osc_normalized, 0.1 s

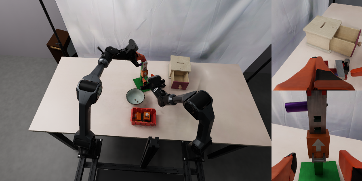R 420 -34 157, 90 38 -23, 39 -92 0, 61. L 505 11 261, 35 -83 -43, -92 -39 -1, 0. Camera -193 48 943, 54 0 -84, 2 -100 2

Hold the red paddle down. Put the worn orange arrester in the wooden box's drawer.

[0.053, 0.022, -0.014, 0.000, 0.000, 0.000, -0.25, 0.000, 0.000, 0.000, 0.000, 0.000, 0.000, 1.00]
